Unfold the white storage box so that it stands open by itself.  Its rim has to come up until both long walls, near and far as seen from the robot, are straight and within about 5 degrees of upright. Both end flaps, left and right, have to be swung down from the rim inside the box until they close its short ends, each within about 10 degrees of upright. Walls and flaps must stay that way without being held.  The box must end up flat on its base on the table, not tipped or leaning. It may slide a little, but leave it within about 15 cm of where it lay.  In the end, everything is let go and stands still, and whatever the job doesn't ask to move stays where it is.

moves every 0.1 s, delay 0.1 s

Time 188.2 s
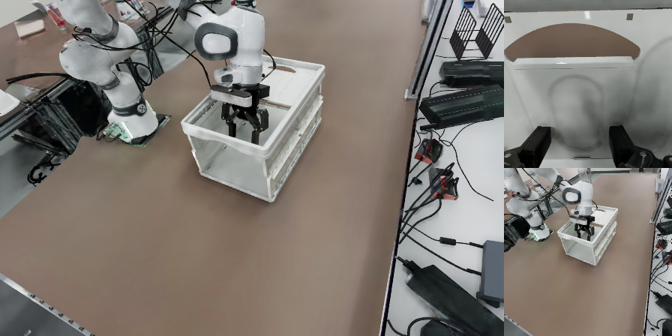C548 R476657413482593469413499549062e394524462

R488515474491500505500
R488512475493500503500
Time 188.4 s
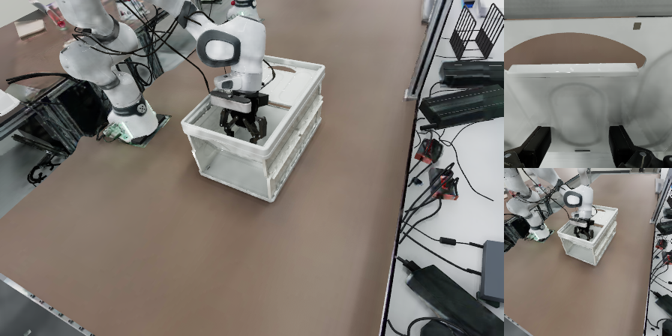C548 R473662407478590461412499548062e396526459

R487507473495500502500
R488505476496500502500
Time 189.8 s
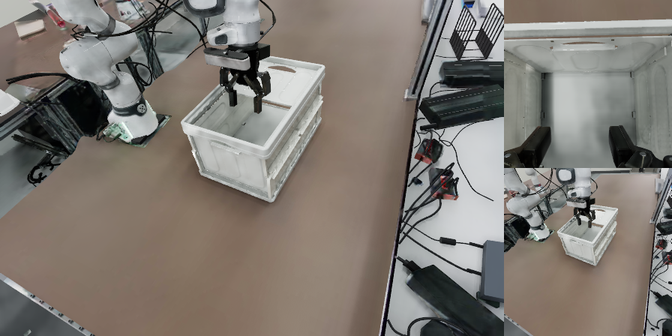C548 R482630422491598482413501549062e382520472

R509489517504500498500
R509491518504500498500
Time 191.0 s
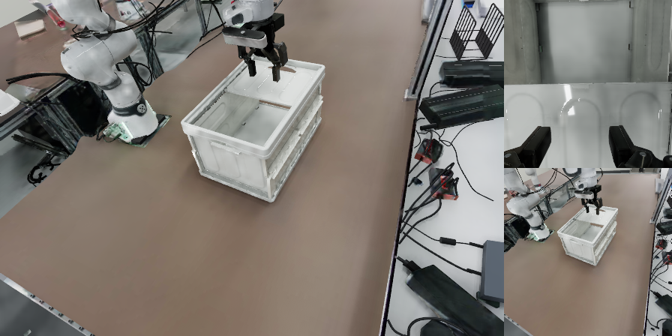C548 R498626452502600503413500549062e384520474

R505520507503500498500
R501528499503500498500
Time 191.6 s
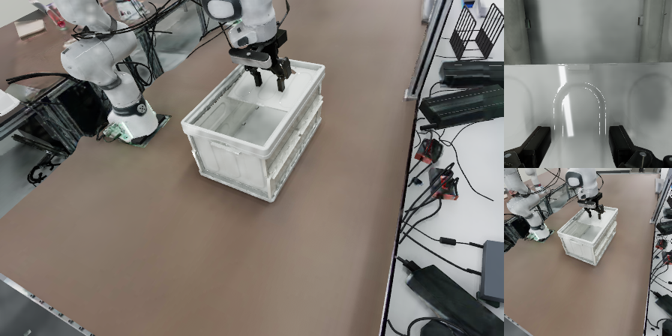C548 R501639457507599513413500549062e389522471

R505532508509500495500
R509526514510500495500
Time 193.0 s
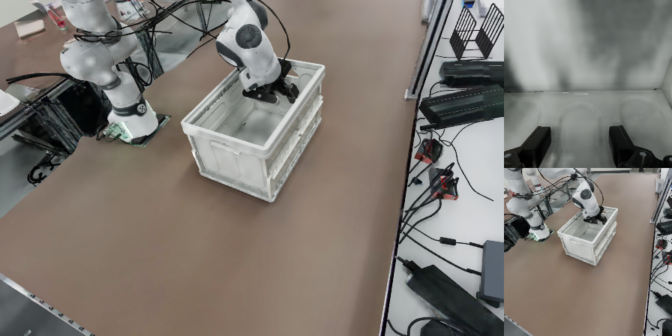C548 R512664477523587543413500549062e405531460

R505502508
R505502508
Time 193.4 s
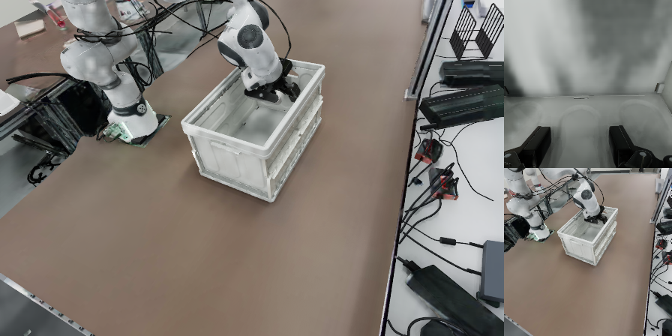C548 R514665480524587543413500549062e406531460

R502500502
R502500501
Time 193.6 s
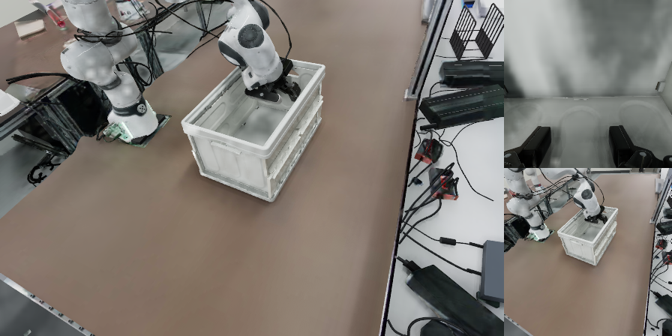C548 R514665480524587543413500549062e407531460

R501500501
R501500501
R501500501
R501500501
R501500501
R501500501
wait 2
R497489494499500501500
R492479486497500502500
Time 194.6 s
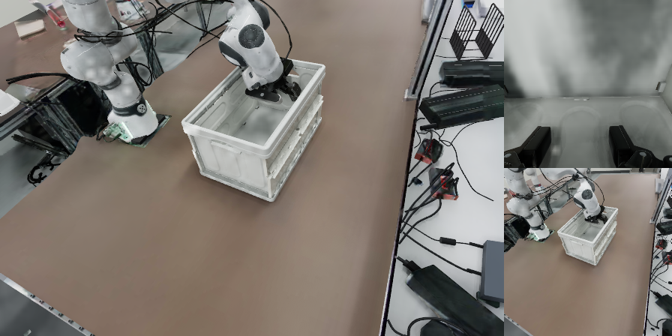C548 R514665480524587543413500549062e406531460

R485465476493500504500
R481461471491500505500
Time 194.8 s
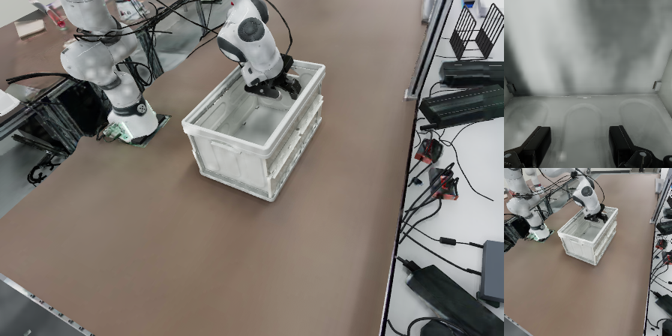C548 R513659477523588541413500549062e403529462

R480459471491500506500
R481460471491500506500
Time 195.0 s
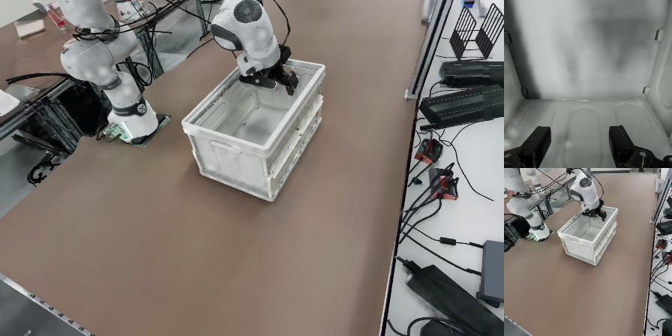C548 R509648470519592533413500549062e395524467

R482459470490500506500
R483458472490501506500
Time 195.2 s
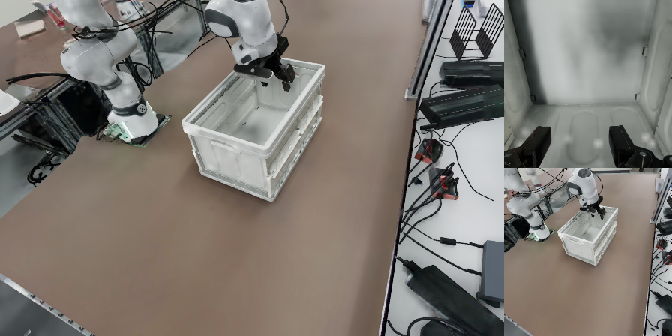C548 R506642465516595528412500548062e391522469

R483457473489501506500
R483457473488500507500
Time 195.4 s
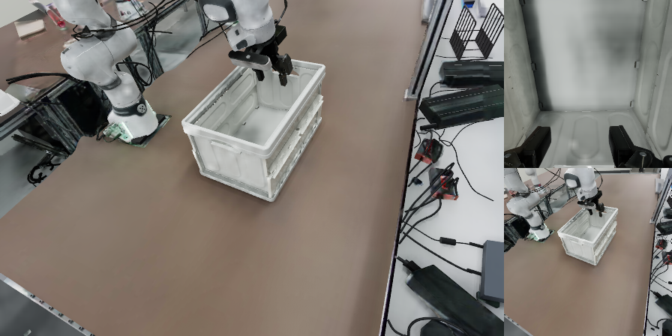C548 R503633459512597521413500549062e387521472

R485458476488500507500
R486459478489500507500
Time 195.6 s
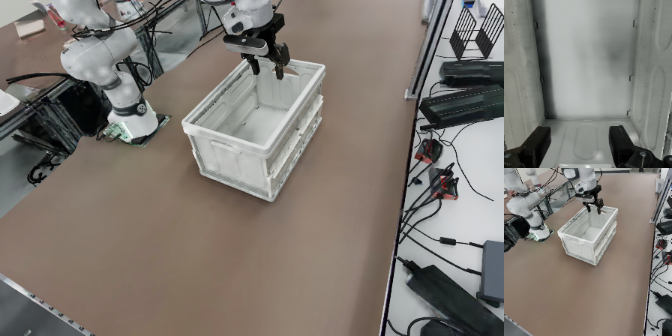C548 R500624454507599512413500548062e383520474

R489470483492500505500
R491479488494501504500
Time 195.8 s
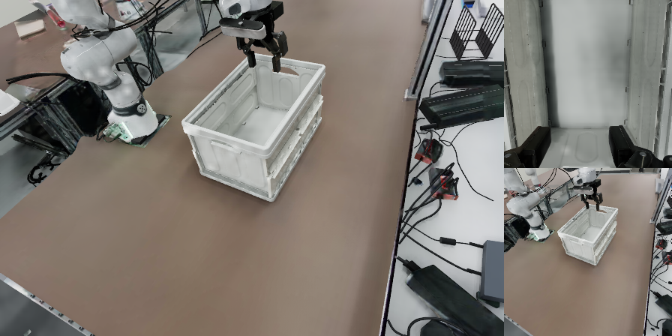C548 R498616450503600505412500548062e381519475

R496492494497501502500
R498497498
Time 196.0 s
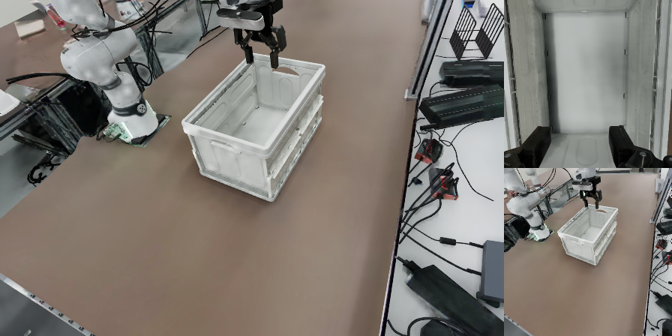C548 R497612448500600501413500549062e381519476

hold
R498501499
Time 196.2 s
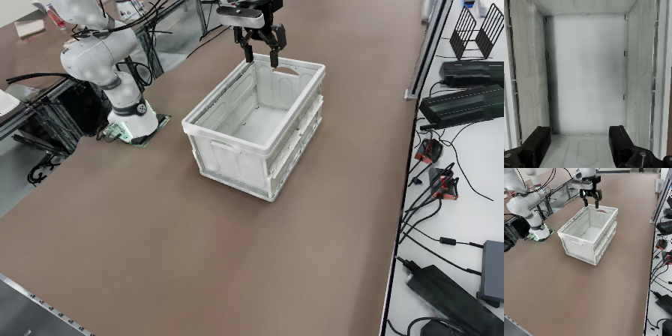C548 R497612448500600501413500549062e381519476

R498501499
hold
hold
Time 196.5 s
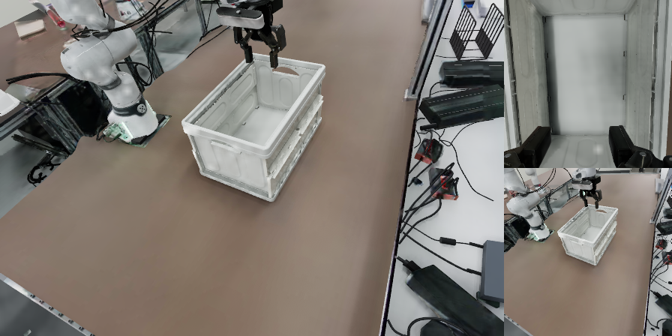C548 R496612448500600501413500549062e381519476

hold
hold
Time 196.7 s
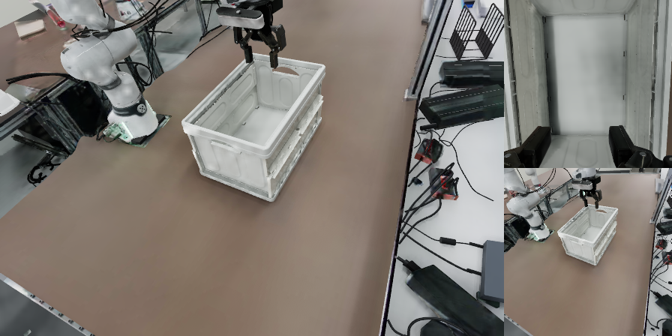C548 R496612448500600501413500549062e381519476

hold
hold
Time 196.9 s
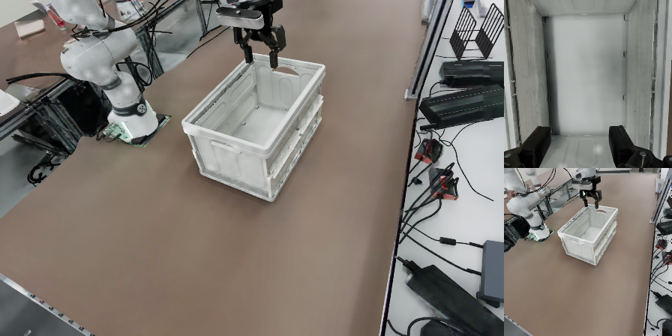C548 R496612448500600501413500549062e381519476

hold
hold
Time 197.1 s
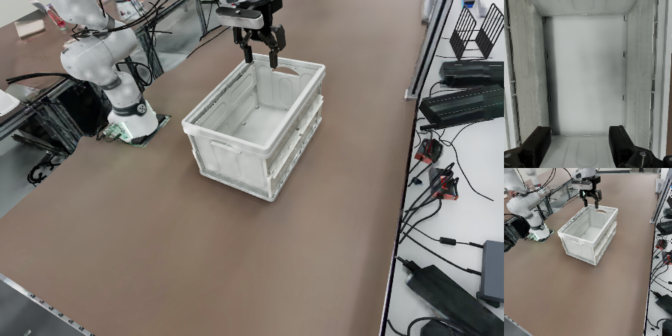C548 R496612448500600501413500549062e381519476

hold
hold
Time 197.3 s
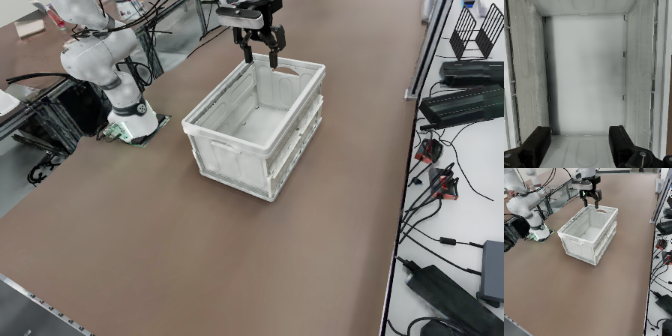C548 R496612448500600501413500549062e381519476

hold
hold
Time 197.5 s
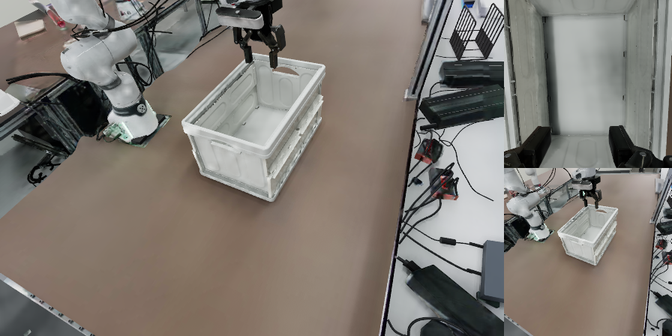C548 R496612448500600501413500549062e381519476

done
